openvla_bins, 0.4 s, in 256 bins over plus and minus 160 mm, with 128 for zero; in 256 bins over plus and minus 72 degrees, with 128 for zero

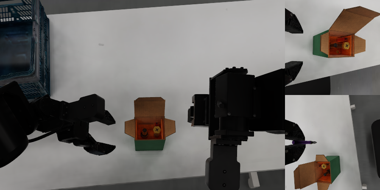R 129 49 684, 0 14 99, -100 -5 0, 7. L -87 105 833, 57 29 76, 4 92 -38, 60. Camera 905, 0 -39 -92

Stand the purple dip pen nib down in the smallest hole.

78 150 146 128 128 127 0 128 128 128 128 128 128 150
